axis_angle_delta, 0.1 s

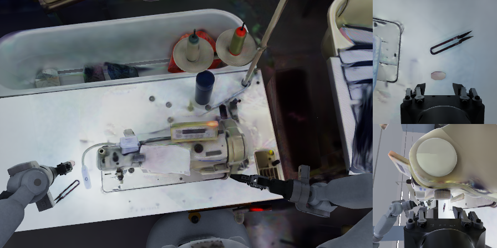R 263 -135 135, 36 93 -10, -1 -11 -99, 55. L 368 459 91, 28 6 -96, -21 98 0, 60. Camera 179 35 1170, 27 -3 -96, -12 -99 0

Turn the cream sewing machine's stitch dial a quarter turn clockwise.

right position: -0.4 -0.5 0.2; rotation: 0.84 0.06 -0.54 0.1; gripper: 5.6
left position: 0.0 0.0 0.0; gripper: 6.0
